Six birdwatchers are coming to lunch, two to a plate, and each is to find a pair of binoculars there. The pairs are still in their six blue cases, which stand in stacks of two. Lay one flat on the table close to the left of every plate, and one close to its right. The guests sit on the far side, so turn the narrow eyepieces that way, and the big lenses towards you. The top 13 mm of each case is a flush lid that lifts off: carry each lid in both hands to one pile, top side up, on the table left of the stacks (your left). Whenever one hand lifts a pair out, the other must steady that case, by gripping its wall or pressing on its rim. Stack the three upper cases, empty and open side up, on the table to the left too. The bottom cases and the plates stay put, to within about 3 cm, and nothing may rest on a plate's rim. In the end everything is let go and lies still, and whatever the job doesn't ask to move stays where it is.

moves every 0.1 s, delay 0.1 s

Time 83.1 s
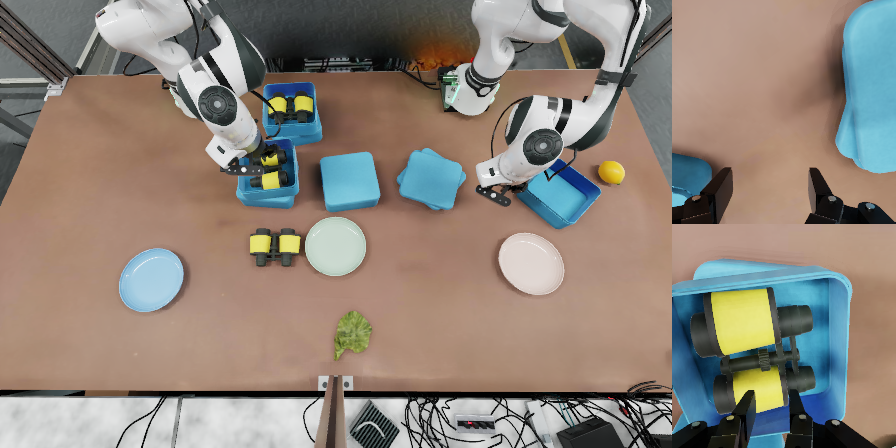C571 R436695376491595529400492496030e377568437 L620712360522594525418504557062e619568431

R490495539503498497500 L454483531497494499500
R490496539503498497500 L455483531497494499500
R489496540503498498500 L455483531497494499500
R489497539503497498500 L456483531497494500500
R490497539503497498500 L456483531497494500500
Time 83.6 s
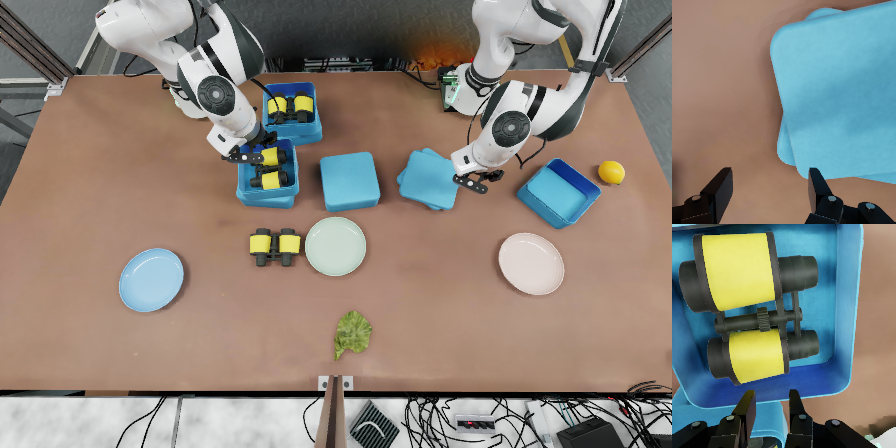C571 R435694387493594535400494496030e374566442 L603710368520595523414506552062e618566437

R490498539504498497500 L456483531497494499500
R490499538504498497500 L457484530497494499500
R489500537503498497500 L457484530496494499500
R490501537503498497500 L457484530496494499500
R490501537503498497500 L458484530496494499500
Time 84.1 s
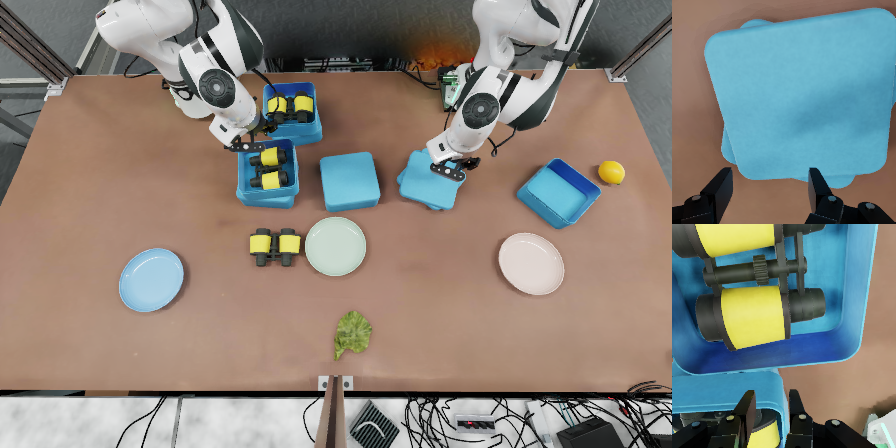C571 R435694399494591540400496495030e372565447 L586709376518596522411507546062e616565441

R490503537503498497500 L458484530496494499500
R490504537503498497500 L459484530496494499500
R490505536503498497500 L460485529496494499500
R490505532502498498500 L460485529496494499500
R491505528501498498500 L459484529496494499500
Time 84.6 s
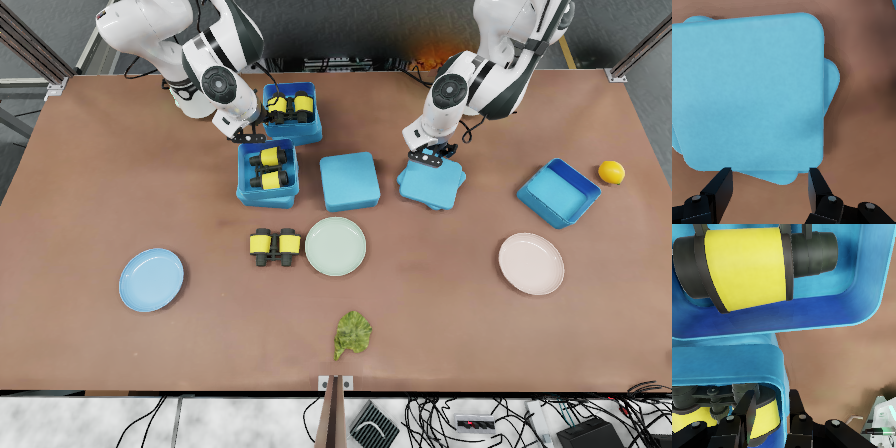C571 R435696411495589546400497495030e371565450 L570707385517597520409508540062e614565444

R492505524500498497500 L458484527496494500500
R493503517499498497500 L457484527496495500500
R493501511498498497500 L457484527496495499500
R493500506498499497500 L458485526496494499500
R494500504498499497500 L457486527496494499500
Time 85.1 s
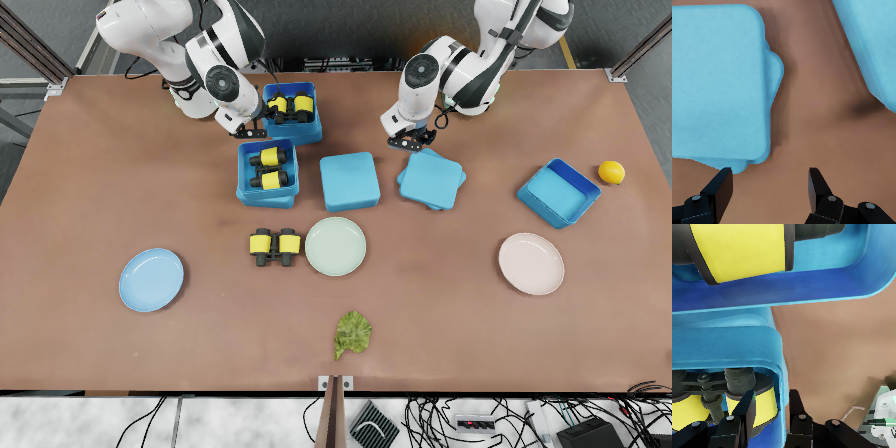C571 R434698417495587549400498494030e370564452 L555705394516597517406509534062e612565446

R493500504498499497500 L456487527496494499500
R493500503497499497500 L456489527496494499500
R493500503497499498500 L455490527497494498500
R495499502 L454492527497494498500
R497498501 L455493526498494498500
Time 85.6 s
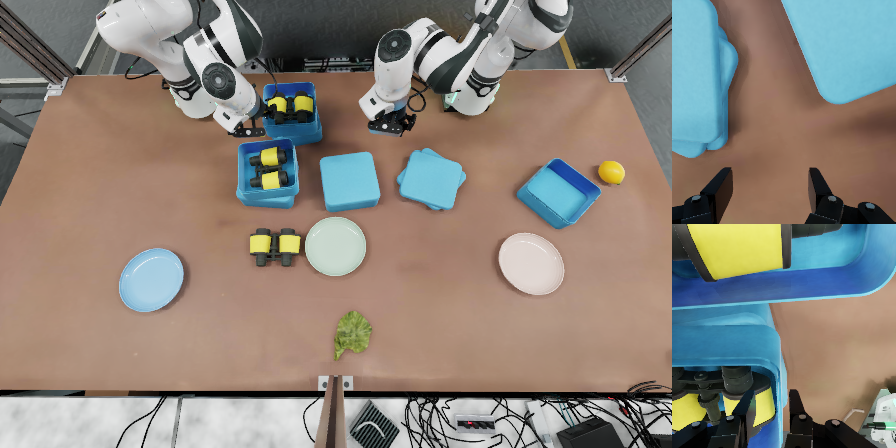C571 R433698418496588547400499493030e369564454 L540702403514598513404510527062e609565448

L455493527498494498500
L455493527498494498500
R502501500 L456493527498494498500
R502502500 L456492527498495497500
R502502500 L457492528497495497500
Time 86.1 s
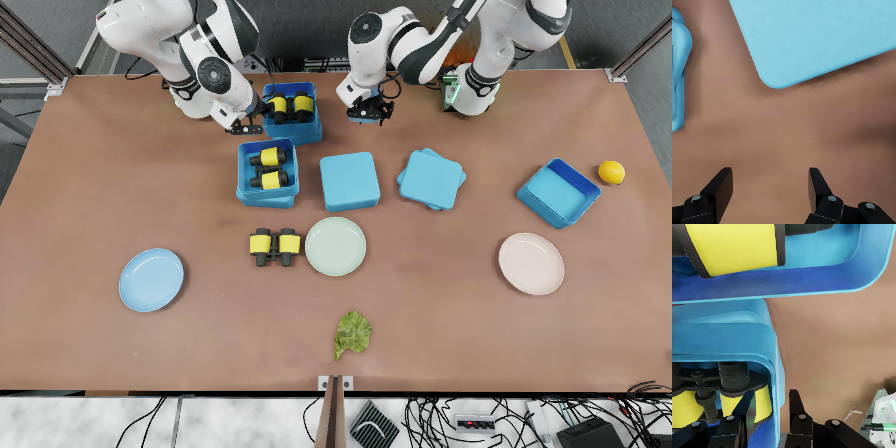C571 R432697418497589546400500493030e368564456 L523701412512599511403510521062e604567446

R502502500 L458491527497495496500
R502502499 L459491526496495496500
R502502499 L460491525495495495500
R502502499 L461492523495496495500
R502502499 L460492523494496495500
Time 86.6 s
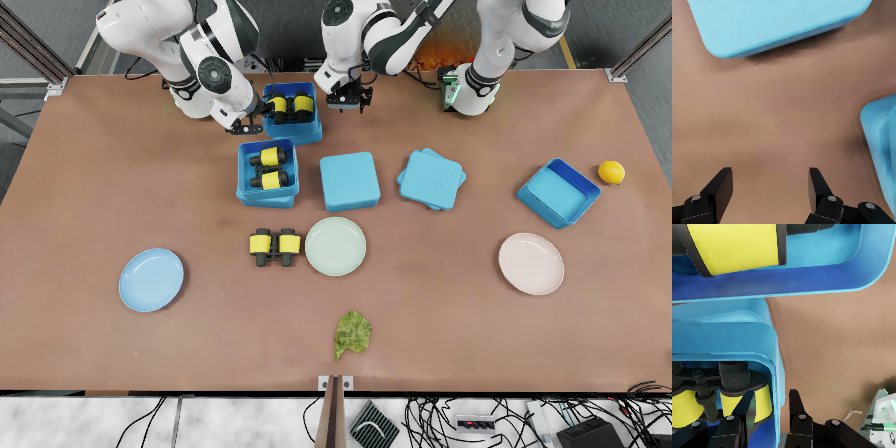C571 R432697418497589546400500493030e368564456 L508700423512599511401510514062e597569444

R502502499 L459492523494496495500
R502502499 L460492522494496496500
R502502499 L459491523494496496500
R502501499 L459491522494496496500
R502500499 L459490522494495496500
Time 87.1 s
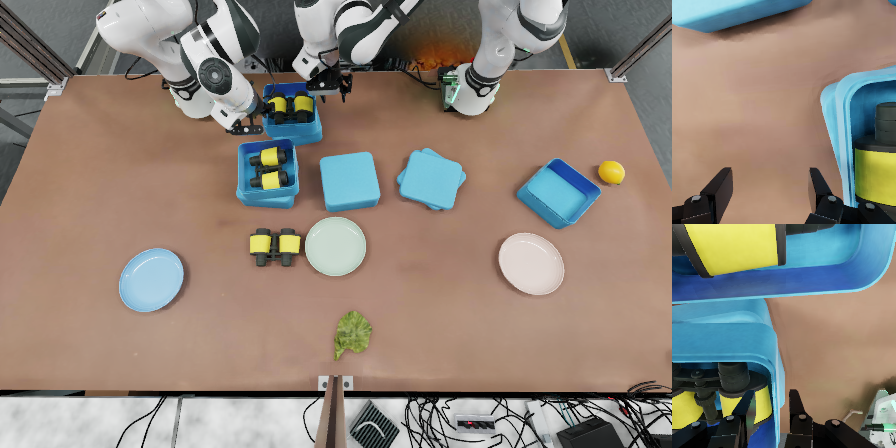C571 R432698418497589546400500493030e368564456 L493698433513599509401512508062e588574442

R502499499 L458490522494495496500
R501499499 L457491522493495496500
L458491522493496496500
L458492522493495496500
L460494520493495496500
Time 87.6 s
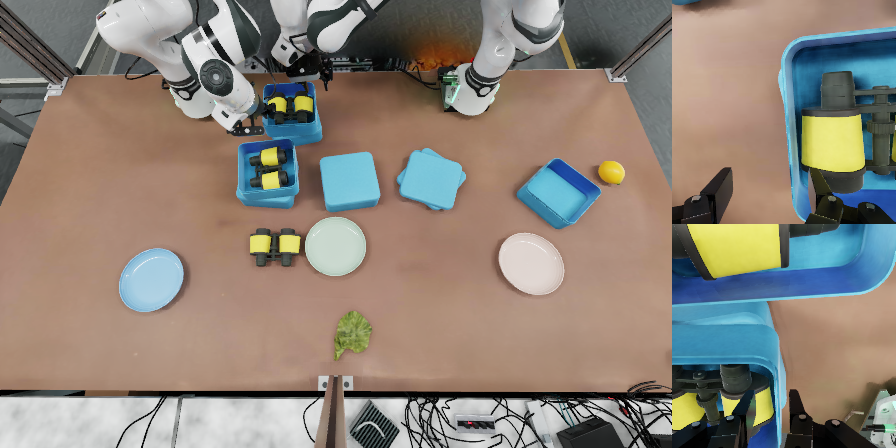C571 R433698418497589546400500493030e368564455 L478697444514599507401514502062e578580442

L469494512494496497500
L473496508494497497500
L478497504494497497500
L480496503493497497500
L482495503493497498500
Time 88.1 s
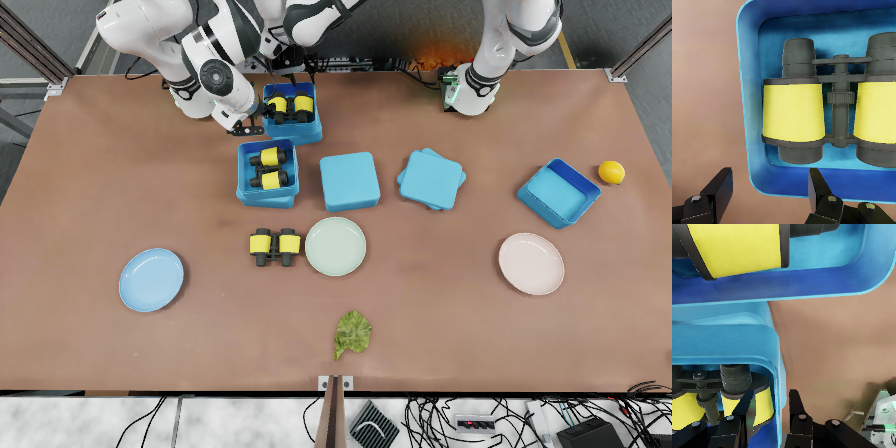C571 R433698418497589546400500493030e368564455 L468698451515599507401516498062e569587442

L485494502493498498500
L488494501493498498500
L490493499494498498500
L490493498494498498500
L490493498494498498500
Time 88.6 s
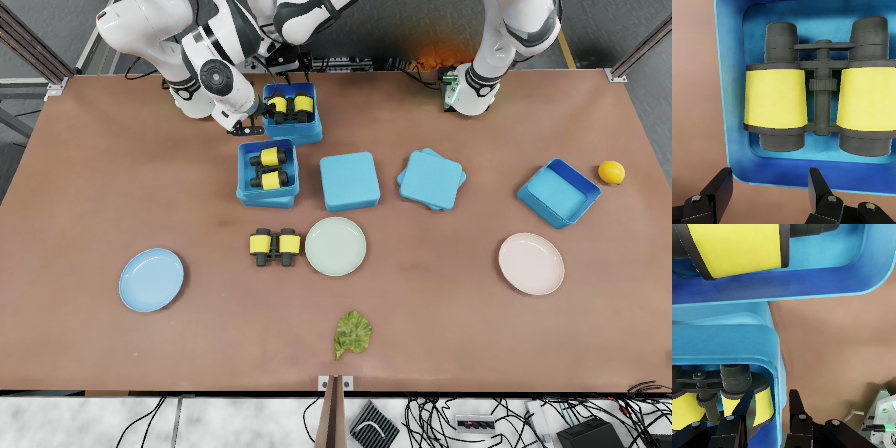C571 R433698418497589546400500493030e368564455 L463699454516599507401516496062e565591443

L491493498493498498500
L493493497493499498500
L495492496493499499500
L497491494494499499500
L499491493494499499500
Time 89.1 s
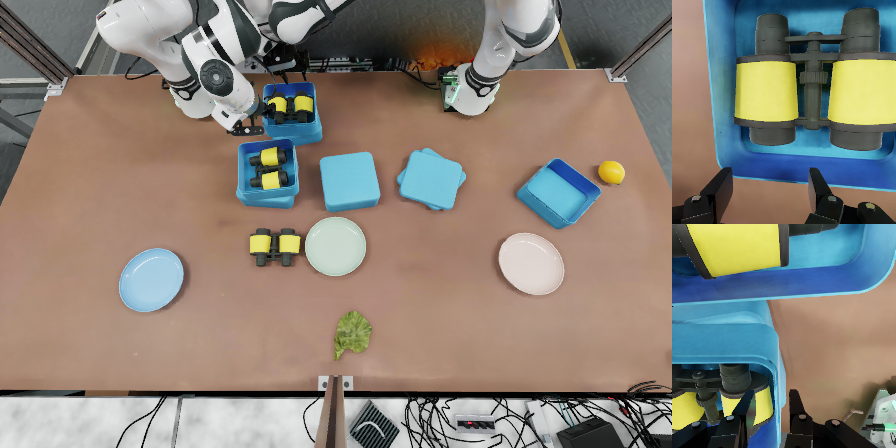C571 R433698418497588547400500493030e368564455 L461700456516598506402517495062e563593444

L499491492494499499500
L499491493494499499500
L499491495495499499500
L500494498497500499500
L500497499
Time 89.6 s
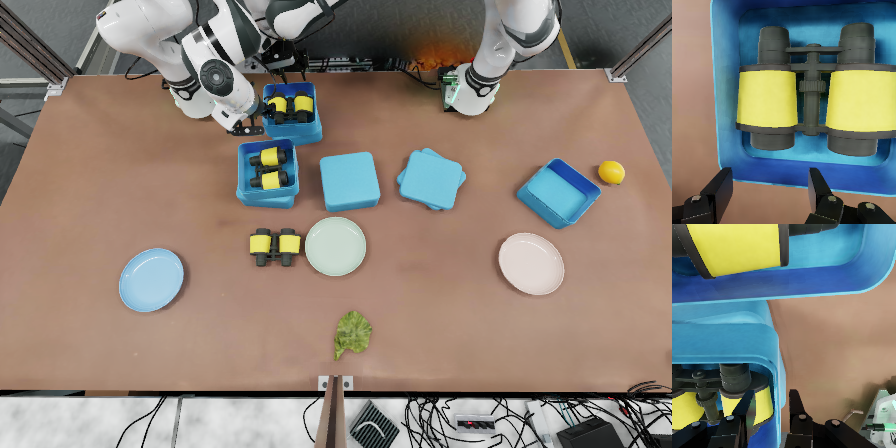C571 R433698418497588547400500493030e368564455 L460698454517599502402517493062e563594444

hold
hold
hold
hold
hold
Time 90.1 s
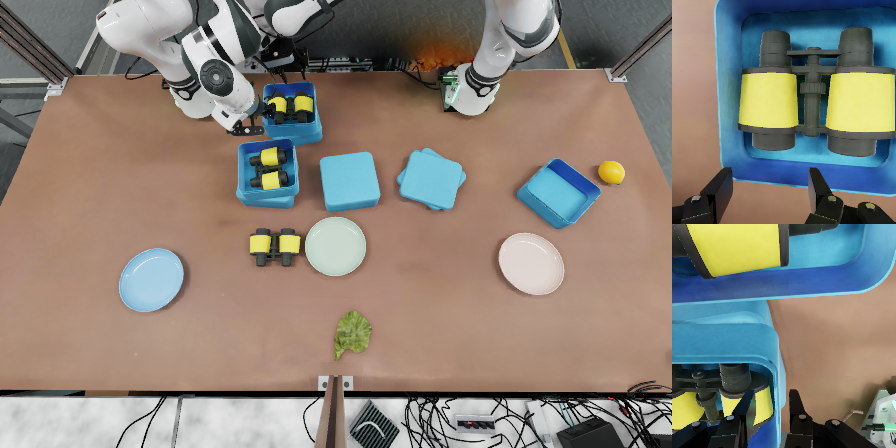C571 R433698418497588547400500493030e368564455 L461698454517598501402517493062e562594445

hold
R500504502 L501506501
R500508505 L503513501
R500516510500501500500 L505524501
R500523514 L507532501
R501523513 L506528501
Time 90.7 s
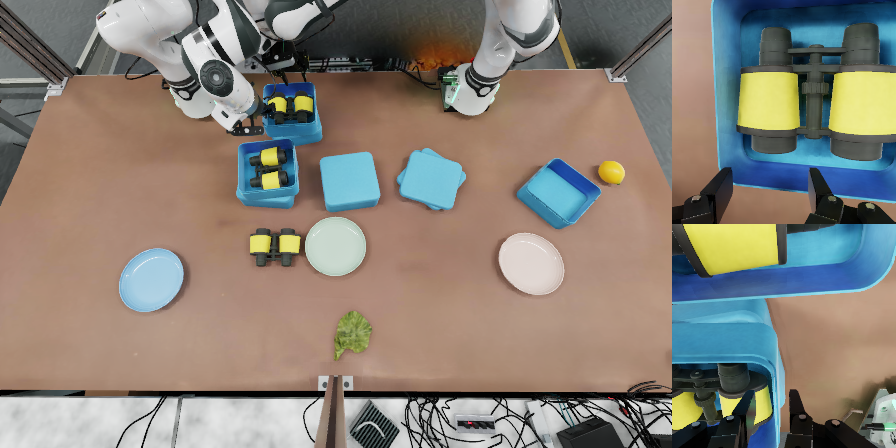C571 R432699419496588547400500493030e369564455 L461701454518598501402518493062e562595444

R502524513 L507526500
R503522511 L506522499
R503521510 L505519499
R503517507 L505513499
R503517507 L504511499
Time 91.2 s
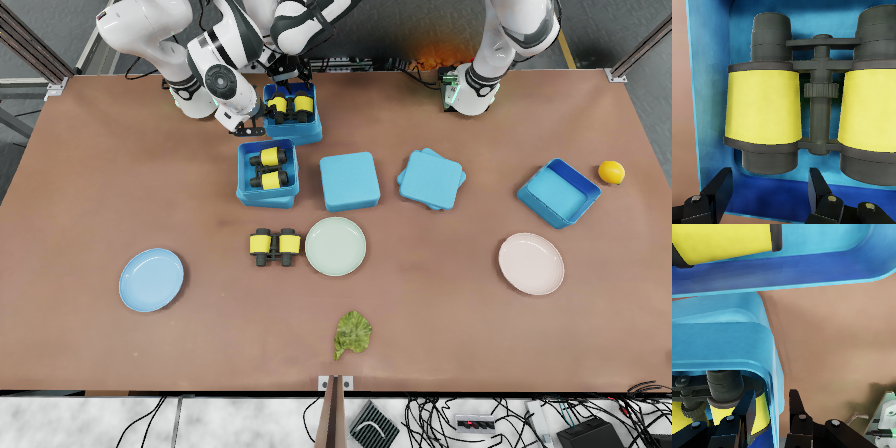C571 R432704422496588547400499494030e370564454 L463710454519598502402519494062e560597444

R503517507 L504510498
R503517507 L504510497
R503518508 L504510497
R503516507 L504509498
R503514506 L504509497
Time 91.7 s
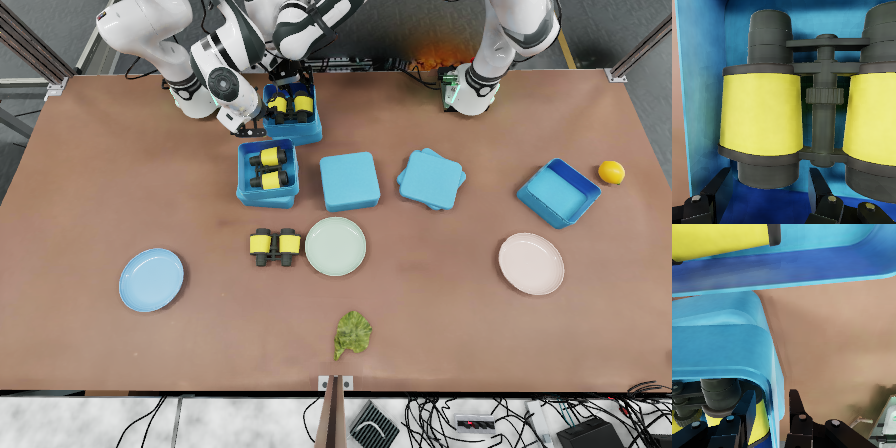C571 R432707424496588547400498495030e371564452 L463714453519598501402519493062e560598443

R503513505 L504509497
R503511504 L503507497
R503510504 L503505498
R502509504 L503503499
R502509504 L503501500
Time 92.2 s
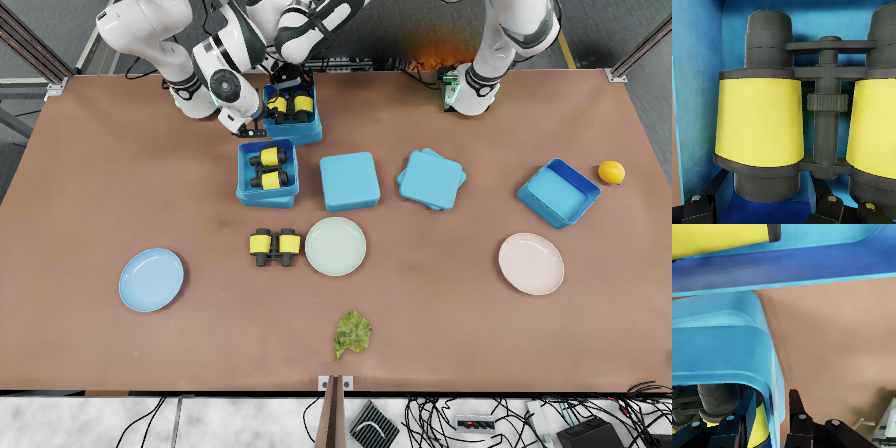C571 R432709424496588547400498495030e372565451 L464716453519598501402519493062e559598443

R501508503 L503501500
R501505502 L503501500
R501502500 L503500499
L504499498
L503497498
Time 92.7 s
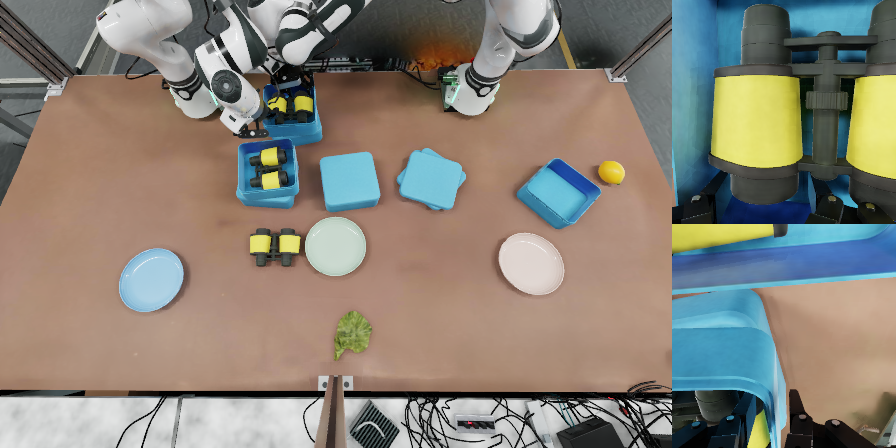C571 R432711426497588547400500494030e373565451 L464717453518598501402518493062e559598443

L503496498
L502495499
L502496500
L501498501
hold
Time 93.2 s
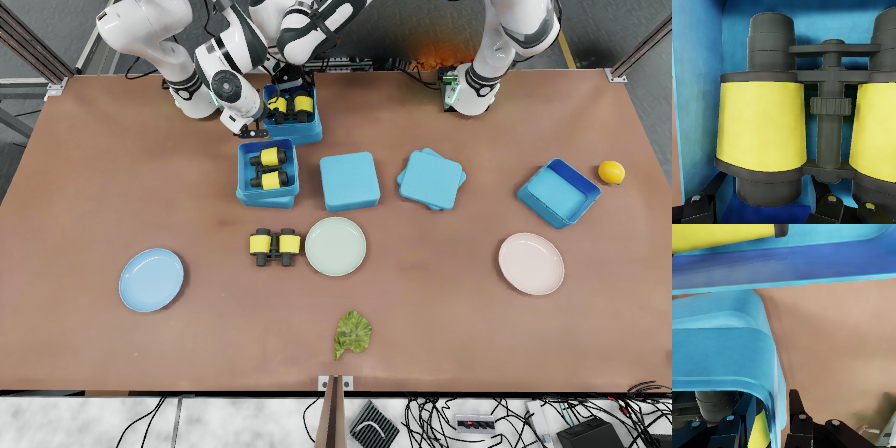C571 R432711426497588547400500494030e373565451 L464716452517598501402517493062e560597443

hold
L499501501
L499501501
L499501501
R500499500500500500470 L499501501500501500460
R500499500500500500470 L499501501500501500460
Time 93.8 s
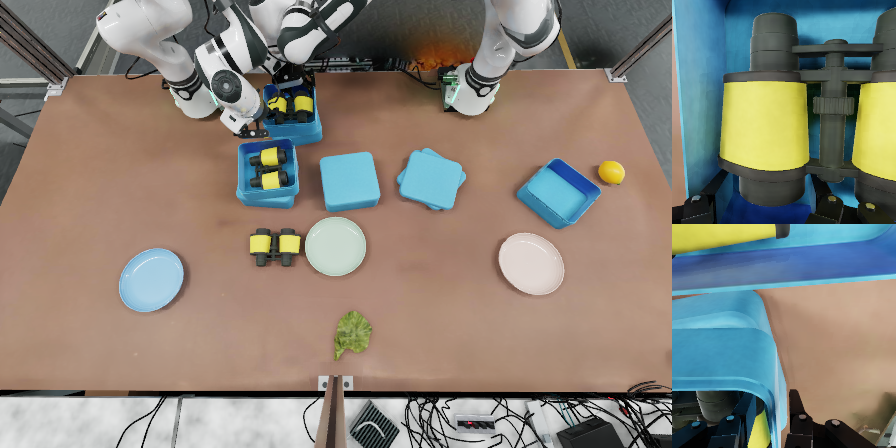C571 R432711425497588547400500494029e373565451 L465716452517598501402517493061e560597443

R500500500500500500471 L499501501500501500460
R500500500500500500487 L499502501500501500460
R500500501500500500494 L499500501500501500460
R500500501500500500494 L499499502500501500460
R500500501500500500494 L499485505
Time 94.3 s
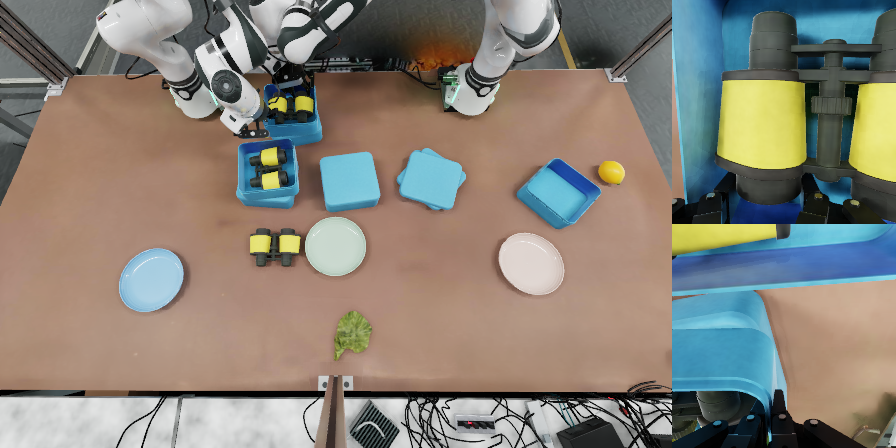C571 R432711425497588546400500494005e373565451 L465716452517598501402517493048e561596443

R500500501 L498472508
R500500501 L498458511
R500500501 L499445511
R500500501 L500450508
R500501501 L504451507
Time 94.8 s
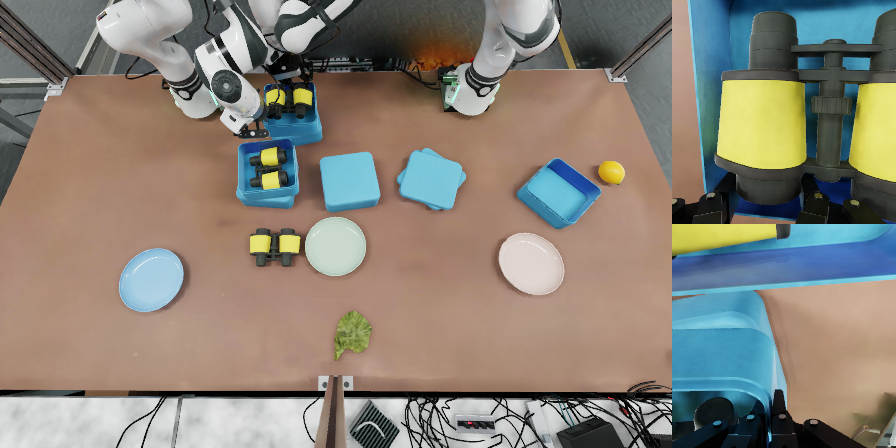C571 R432711425497588547400500494005e373565451 L464708455517599500402517495048e562594444

R499501501 L508454507
R499501501 L522462503
R499501500 L534468498502498499490
R499501500 L541474495503498499490
R499501500500500500524 L549480489503498499490
